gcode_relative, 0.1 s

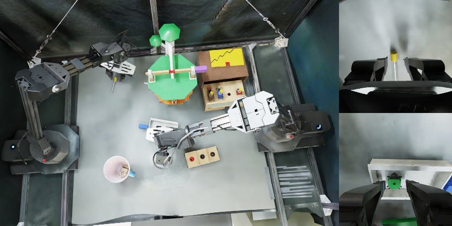R 32 -9 25, 31 -7 -95, 23 97 0, 34. L 301 208 24, -4 24 -97, -31 -93 -22, 27. Camera -184 -12 1019, 28 -1 -96, -9 -100 -1

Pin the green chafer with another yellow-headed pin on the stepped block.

T1 G91 G1 X0.0 Y0.0 Z0.0 A0.0 B0.0 C0.0 S35.1
T2 G91 G1 X-0.2 Y0.5 Z-1.6 A0.0 B0.0 C0.0 S28.2
